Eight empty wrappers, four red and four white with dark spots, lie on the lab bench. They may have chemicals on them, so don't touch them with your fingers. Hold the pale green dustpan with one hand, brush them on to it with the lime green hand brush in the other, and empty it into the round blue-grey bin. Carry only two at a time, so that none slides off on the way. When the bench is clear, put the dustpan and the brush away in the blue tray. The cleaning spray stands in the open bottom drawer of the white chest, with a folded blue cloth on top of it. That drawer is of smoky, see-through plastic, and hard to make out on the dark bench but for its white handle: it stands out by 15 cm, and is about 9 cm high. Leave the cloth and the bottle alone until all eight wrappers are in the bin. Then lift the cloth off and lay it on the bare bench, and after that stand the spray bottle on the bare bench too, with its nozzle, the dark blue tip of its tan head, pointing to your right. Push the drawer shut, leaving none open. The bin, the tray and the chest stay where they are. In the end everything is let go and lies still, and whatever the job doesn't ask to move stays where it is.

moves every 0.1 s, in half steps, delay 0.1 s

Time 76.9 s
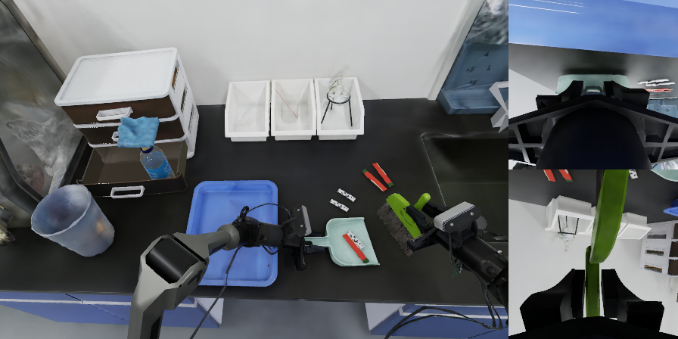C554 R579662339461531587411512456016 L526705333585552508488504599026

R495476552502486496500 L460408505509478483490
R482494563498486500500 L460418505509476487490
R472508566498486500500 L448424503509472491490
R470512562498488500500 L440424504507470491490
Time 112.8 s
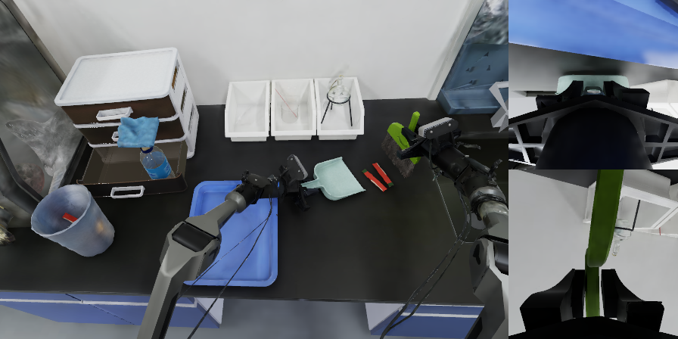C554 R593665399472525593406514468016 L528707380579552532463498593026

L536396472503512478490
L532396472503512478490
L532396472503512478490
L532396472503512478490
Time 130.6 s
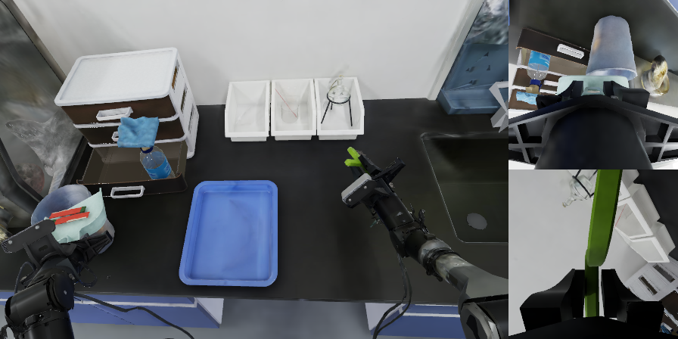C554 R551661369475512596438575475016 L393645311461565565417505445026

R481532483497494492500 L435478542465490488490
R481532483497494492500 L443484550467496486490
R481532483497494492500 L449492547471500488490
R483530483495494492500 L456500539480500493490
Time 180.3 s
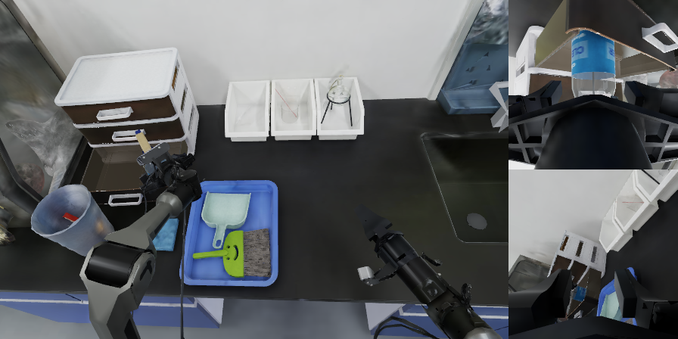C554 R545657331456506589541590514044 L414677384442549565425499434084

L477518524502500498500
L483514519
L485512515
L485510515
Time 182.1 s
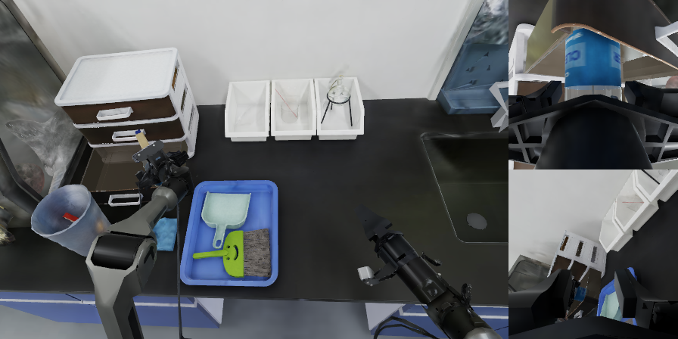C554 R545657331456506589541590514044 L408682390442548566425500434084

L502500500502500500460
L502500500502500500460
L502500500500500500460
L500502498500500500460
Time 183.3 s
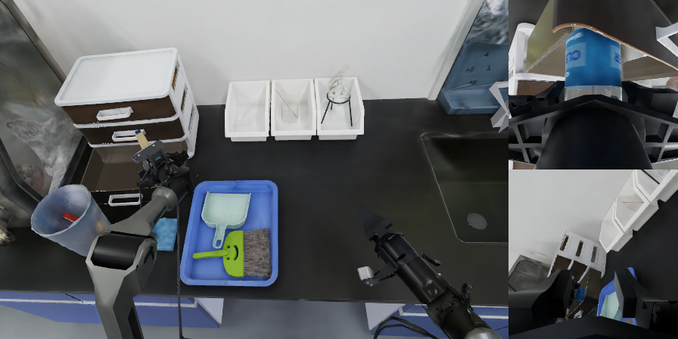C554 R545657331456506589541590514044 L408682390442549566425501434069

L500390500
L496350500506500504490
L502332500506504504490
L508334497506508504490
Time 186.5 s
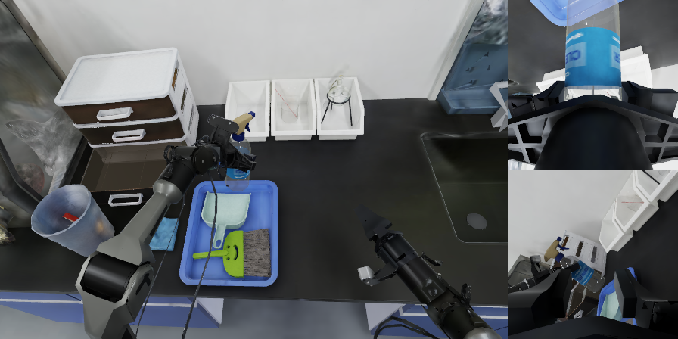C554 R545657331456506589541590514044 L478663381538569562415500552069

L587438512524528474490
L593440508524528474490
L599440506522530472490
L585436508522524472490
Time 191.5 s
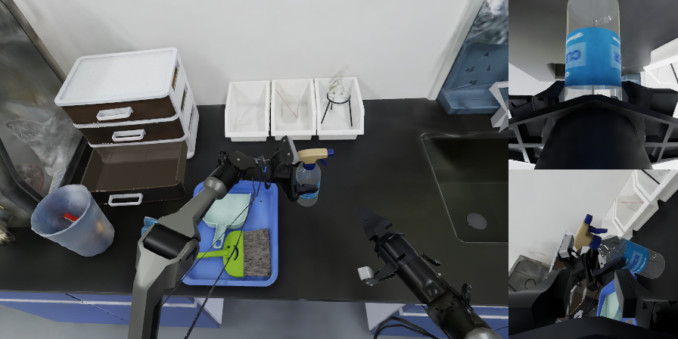C554 R545657331456506589541590514044 L523679371586548518480499598069

L502534494496504500490
L502530494496506500490
L501528492496506502490
L499530492496506502490
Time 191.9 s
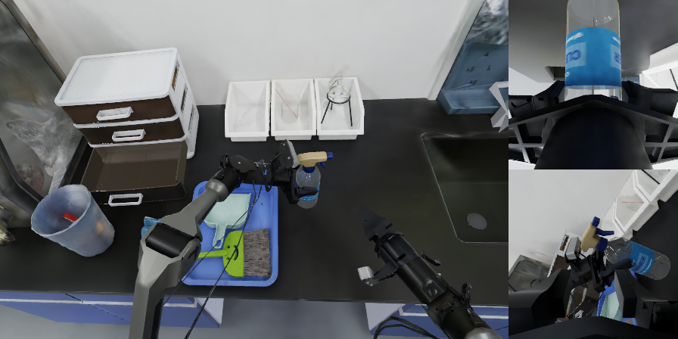C554 R545657331456506589541590514044 L524683371586548518480499598069

L499528492
L499524492
L499520492
L499516490
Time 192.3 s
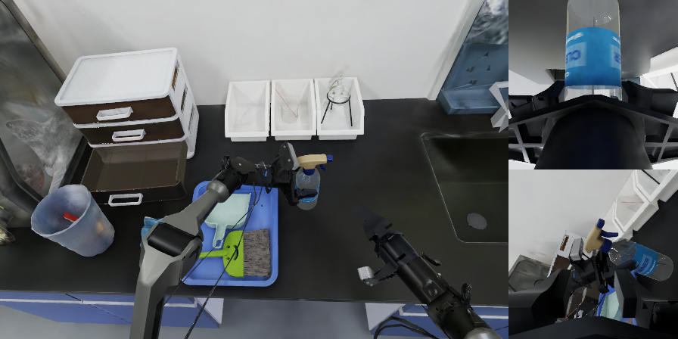C554 R545657331456506589541590514044 L524685371586548518480499598069

L499512490
L499512490
L499510490
L499508490
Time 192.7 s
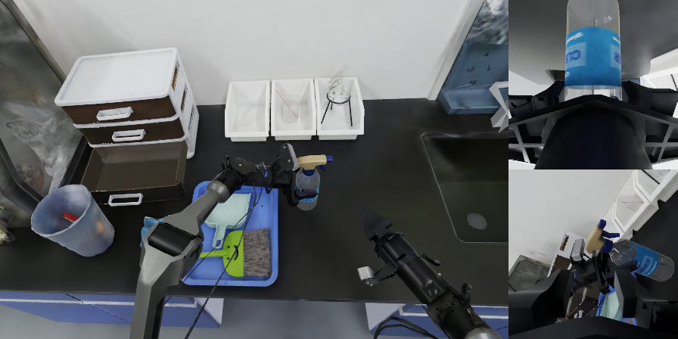C554 R545657331456506589541590514044 L524686371586548517481500598069

L499508492
L500506496
L500506498
L500506498
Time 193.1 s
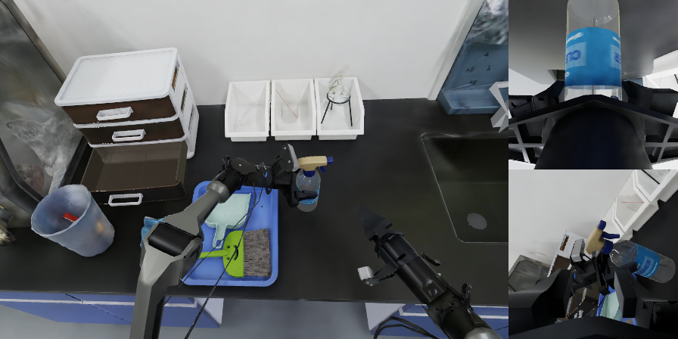C554 R545657331456506589541590514044 L524686370586548516482500598069

L500506498
L500506500
L498504500
L500504500
L500504500
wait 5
L500502500500498500517
L500502500500498500517
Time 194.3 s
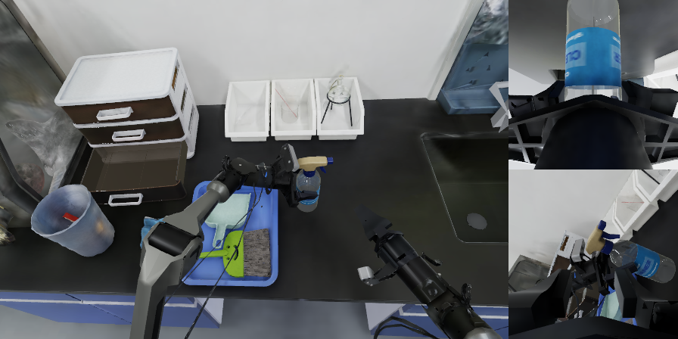C554 R545657331456506589541590514044 L524686370586548515483500598071

L498504500500498500513
hold
hold
hold
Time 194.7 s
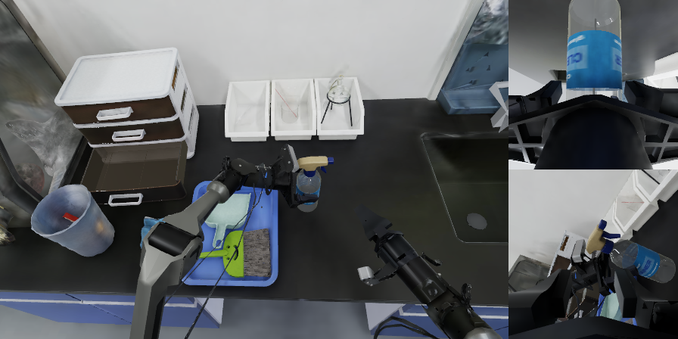C554 R545657331456506589541590514044 L524687370586548515483501598084

L500498504
L498496502
L496494500
L484488497
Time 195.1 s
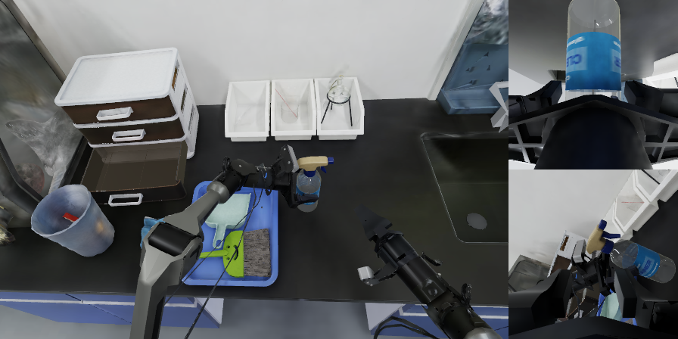C554 R545657331456506589541590514044 L524687370586549515482501598084

L474480494
L455466487
L439456484
L427452481
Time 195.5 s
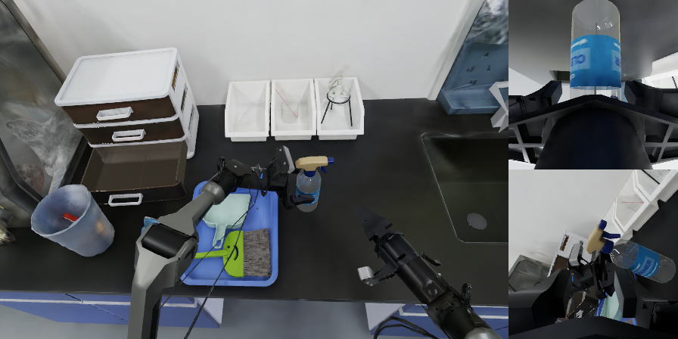C554 R545657331456506589541590514044 L518684368586549516481501598084

L422454477500500500500
L422462479498494502500
L423472483496486504500
L423488489494476506500
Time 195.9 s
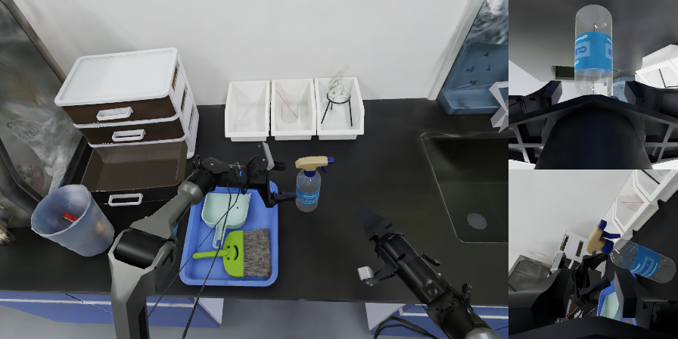C554 R545657331456506589541590514044 L505676366585549520477501597084

L420500497493464509500
L416508504491456511500
L412512508491452511500
L410514508491450509500
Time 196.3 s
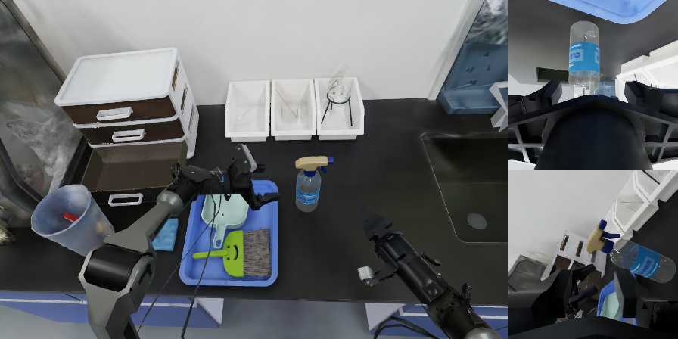C554 R545657331456506589541590514044 L492674365576553537456501590084

L408516508491450511500
L406520506491450511500
L404520504493450511500
L400524503495450510500
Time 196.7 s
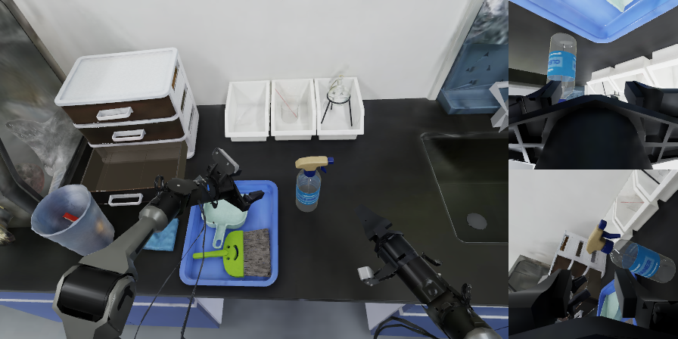C554 R545657331456506589541590514044 L478674364562557554433502574084

L398526503495450510500
L426524507497464510500
L426524507497466510500
L416526504497462512500
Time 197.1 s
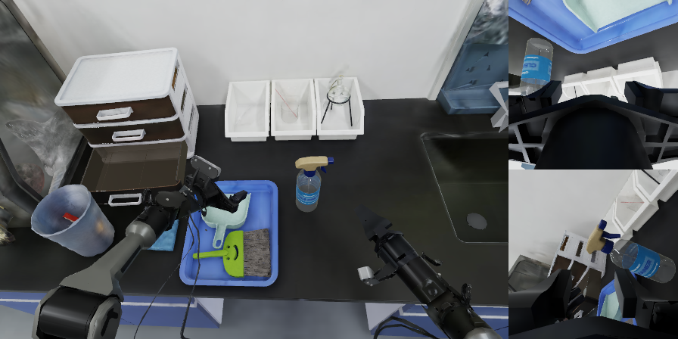C554 R545657331456506589541590514044 L466674363547559565418502557084

L428526505497468510500
L420526505499466510500
L412528504501462512500
L420526505501468512500
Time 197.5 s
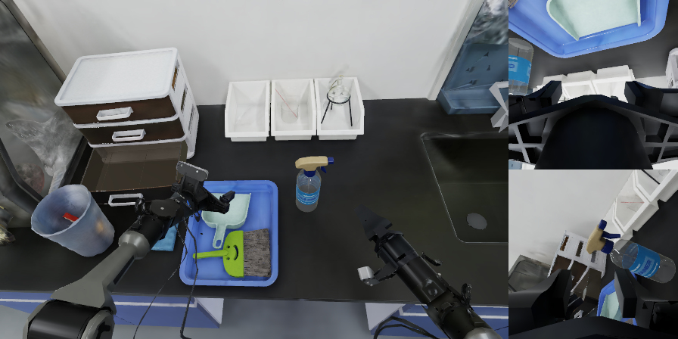C554 R545657331456506589541590514044 L456676361534560572409502541084

L416526506503466512500
L408528502503464514500
L416528504503468514500
L410528504503466514500
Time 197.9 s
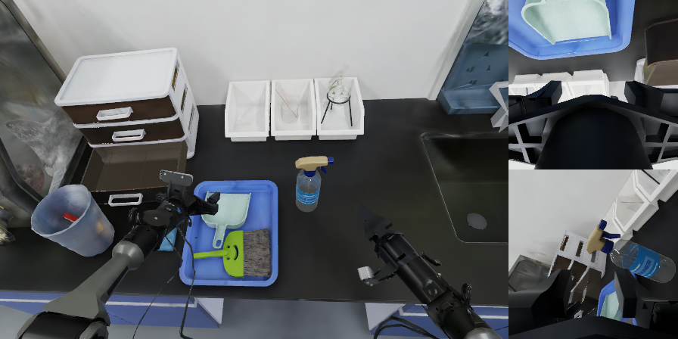C554 R545657331456506589541590514044 L446677360521560578403502524084

L406528502505464514500
L412528502505468514500
L410528500507468514500
L406526502509468513500
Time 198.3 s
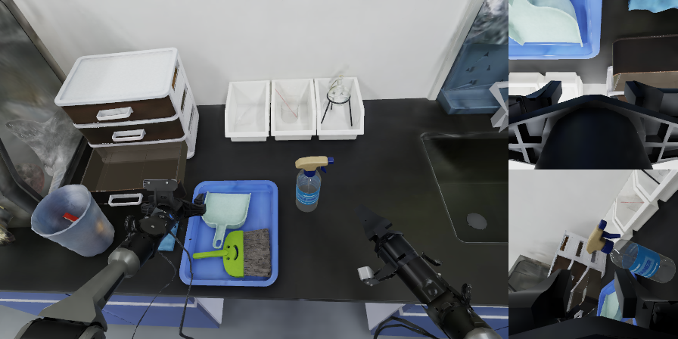C554 R545657331456506589541590514044 L434680359505560580400502505084

L412520506511470515500
L408518508513470515500
L402520510513468517500
L409522512513470515500
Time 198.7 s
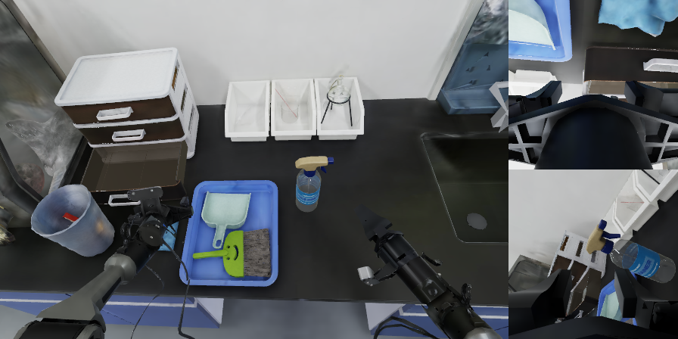C554 R545657331456506589541590514044 L420684356488557581401503483084

L407526516513470517500
L405526518513470517500
L411524520513474517500
L414524528513476517500
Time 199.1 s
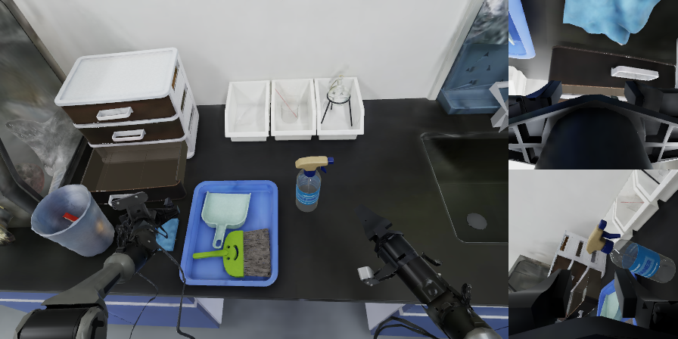C554 R545657331456506589541590514044 L409688356474554580406504467084

L414528538513478517500
L431526555513484517500
L449516574513490517500
L468506590513498519500
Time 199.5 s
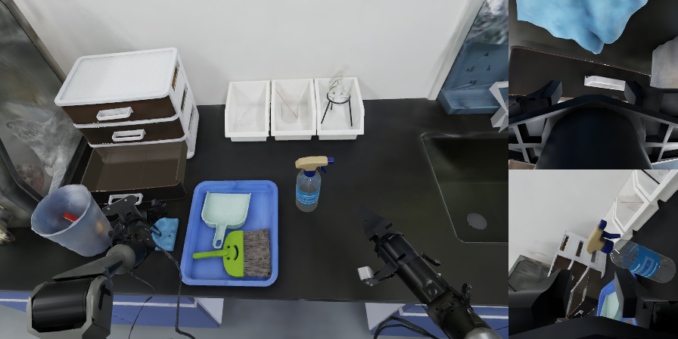C554 R545657331456506589541590514044 L397695360461553576413506452084

L477502600511504519500
L483498605509506519500
L485494607507506520500
L487490583507506520500
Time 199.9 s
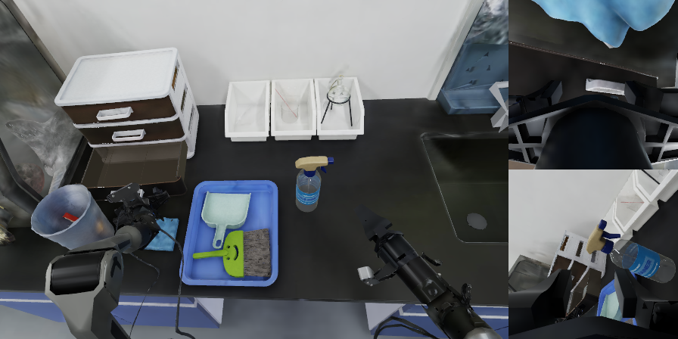C554 R545657331456506589541590514044 L395698374460552576414506450084

L487490583507506520500
L490488591507506520500
L491486581507506520500
L493486583505506520500
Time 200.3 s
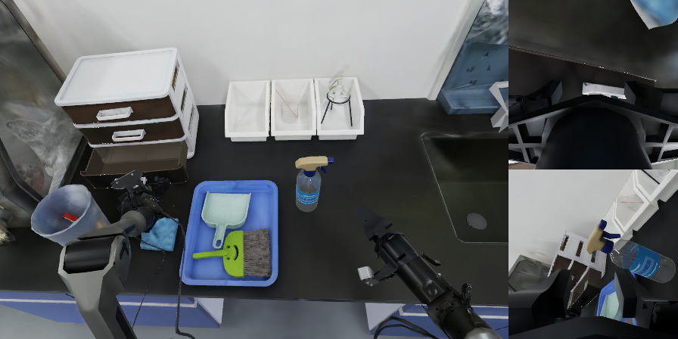C554 R545657331456506589541590514044 L394699385460552576414507449084

L492486591505506520500
L493486579505508522500
L493486577505508522500
L493486581503506520500
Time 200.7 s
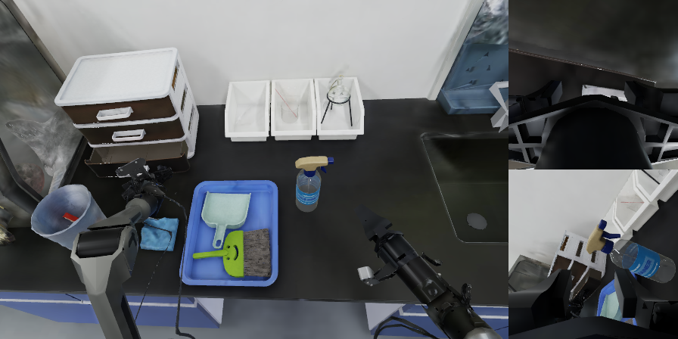C554 R545657331456506589541590514044 L393701396460551576414507450084

L495484580503506520500
L497482572503506520500
L496482558503506520500
L495482550503508520500
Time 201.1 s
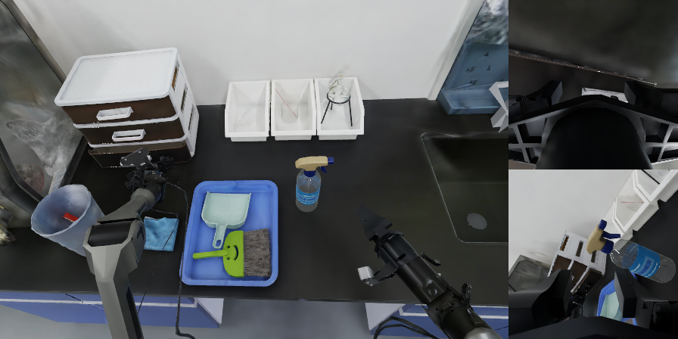C554 R545657331456506589541590514044 L393702405460551576414508449084

L497480540501508520500
L496480532501506520500
L496478524501506520500
L497478518503506520500
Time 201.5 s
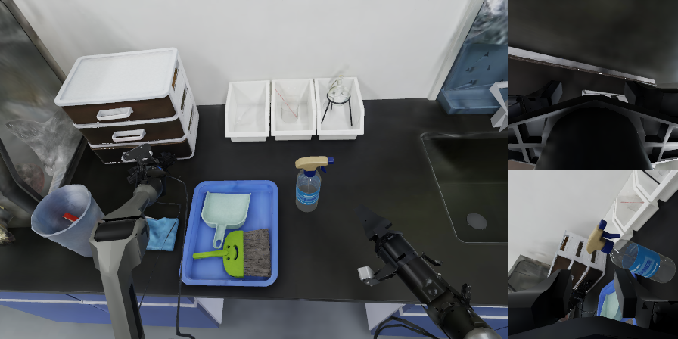C554 R545657331456506589541590514044 L393702410460551576414507450084

L496470504503506520500
L495462492503506520500
L496448466503506520500
L495434450505506520500
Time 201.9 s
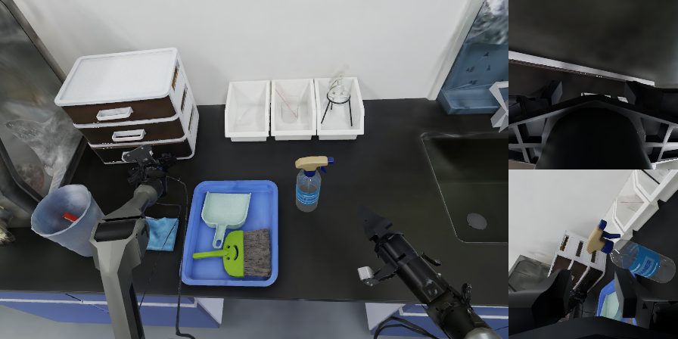C554 R545657331456506589541590514044 L394703407460552575414506450084

L493432456505506520500
L492438462507506522500
L490446467505504522500
L488452471505504520500
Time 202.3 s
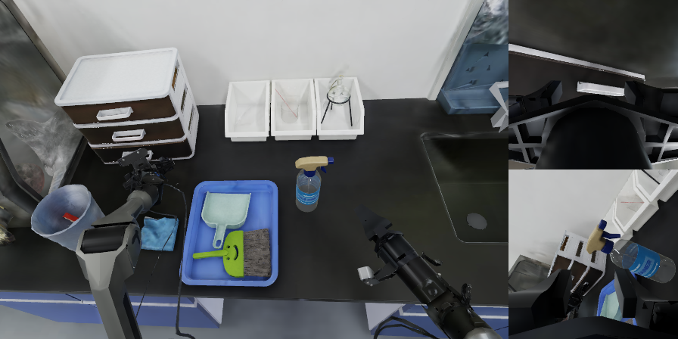C554 R545657331456506589541590514044 L395697399461552576413507451084

L487454479505504522500
L485458485505504522500
L485462489505502522500
L483464491505502522500
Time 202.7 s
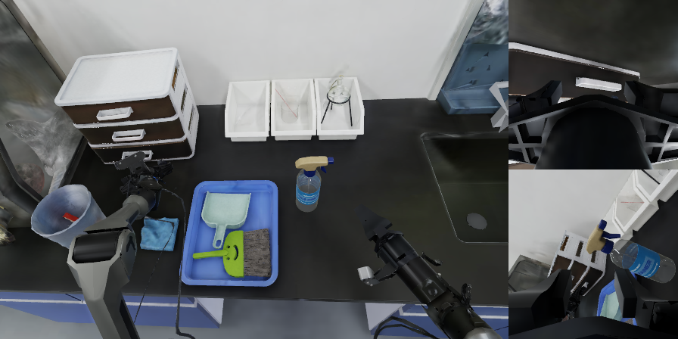C554 R545657331456506589541590514044 L396694394462552576413507452084

L483466491505502522500
L483466491505502522500
L484466493505502522500
L482468499505502522500
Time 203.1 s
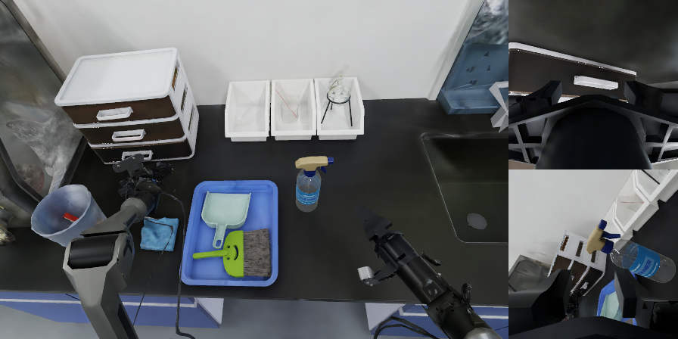C554 R545657331456506589541590514044 L396693391462552576413507451084

L482470505505504522500
L482472507505504522500
L482474507505504522500
L482476507505502520500
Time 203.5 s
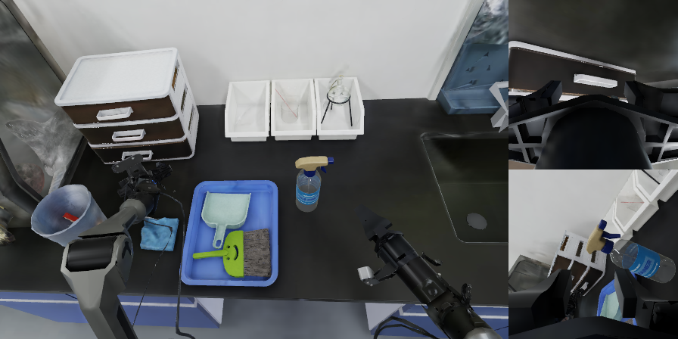C554 R545657331456506589541590514044 L396692390462552577413507452084

L483476509503502520500
L484478507503502518500
L490482507503504516500
L494486506503504512500
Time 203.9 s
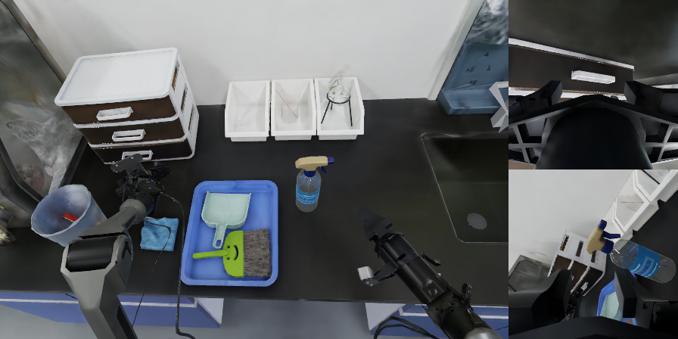C554 R545657331456506589541590514044 L394690391459548577412503452084

L496492506500502506500
L498498502
hold
hold
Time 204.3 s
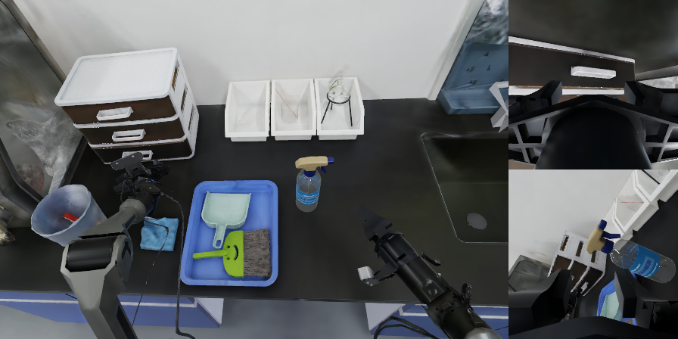C554 R545657331456506589541590514044 L394689391459547578412500453084

hold
L499506512
L499514522
L499532544
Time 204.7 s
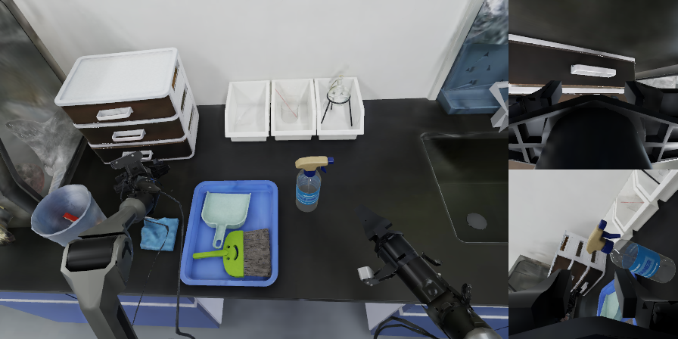C554 R545657331456506589541590514044 L394688392458546578412501453084

L500548560
L501544550
L505540548
L506538554
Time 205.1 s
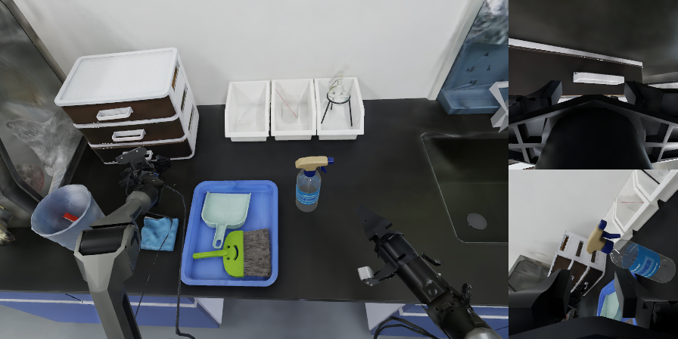C554 R545657331456506589541590514044 L392695402457546578413501452084

L508528554
L509520546
L513510539
L514504537500506498500
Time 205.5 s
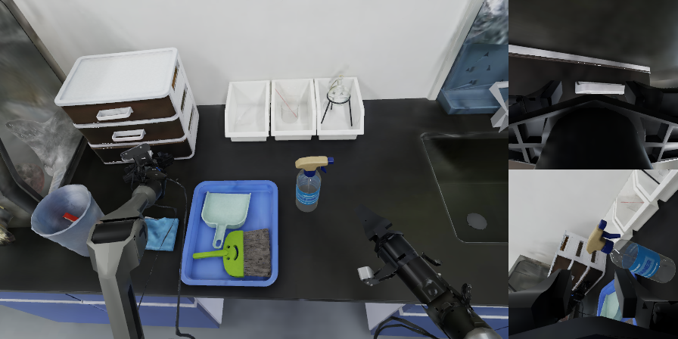C554 R545657331456506589541590514044 L391699409456546577413500450084

L518502529500508498500
L520500523500508498500
L521498519500508496500
L523496515502508496500
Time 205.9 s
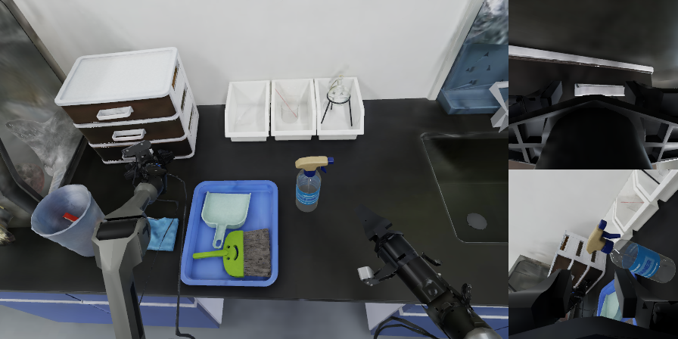C554 R545657331456506589541590514044 L390700412455547576414499450084

L523496513502508496500
L523496511502508496500
L524488492502508496500
L522482472502508498500
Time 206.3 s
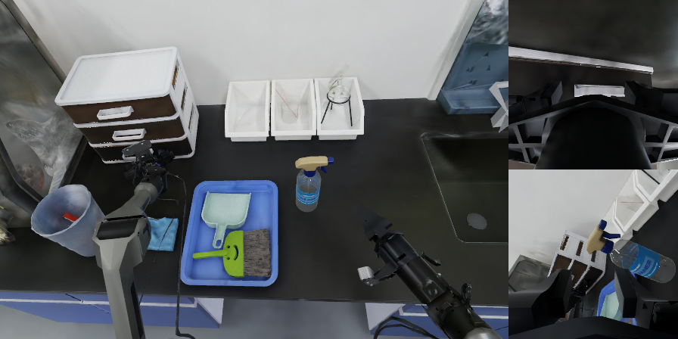C554 R545657331456506589541590514044 L390700412455547576414498450084

L523472446502508498500
L522460432504506498500
L519454425504506498500
L514464443
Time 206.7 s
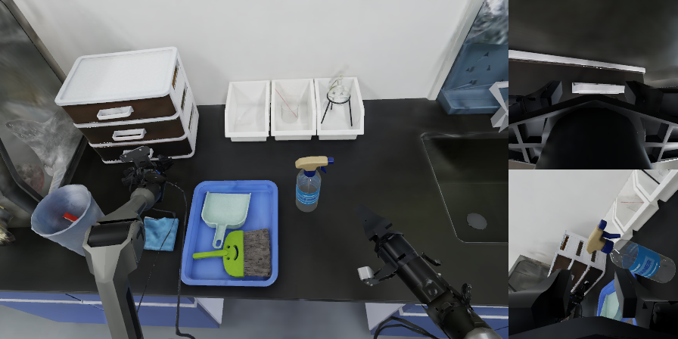C554 R545657331456506589541590514044 L392698403457547577413499451084

L510468445
L508474445
L506476443
L503480450
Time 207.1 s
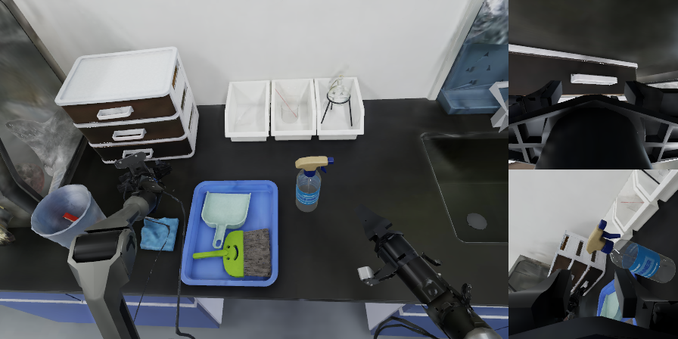C554 R545657331456506589541590514044 L394692394459547578412500453084

L501484458
L500490466
L500494472
L500496476
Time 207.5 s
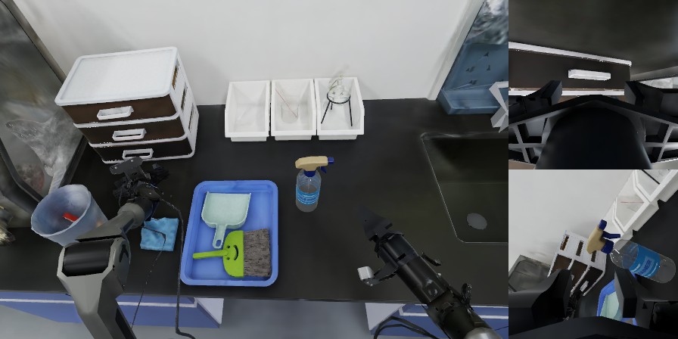C554 R545657331456506589541590514044 L394689388459547578411500453084

L501498478
L501498478
L498498476
L499498478
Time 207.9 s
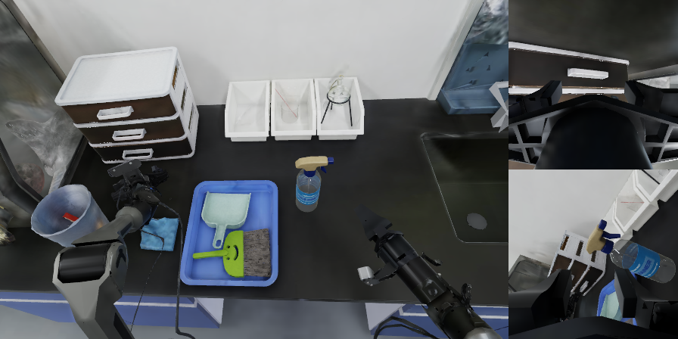C554 R545657331456506589541590514044 L394688384459547578411500454084

L499502484
L499504490
L497506492
L498506494
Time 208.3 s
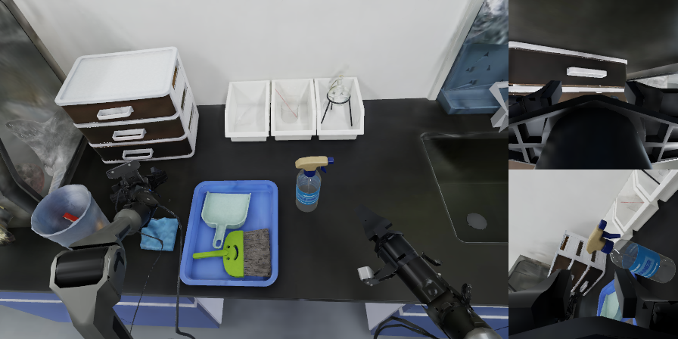C554 R545657331456506589541590514044 L394687383459546579411500454084

L500506494
L500506494
L500504494
hold
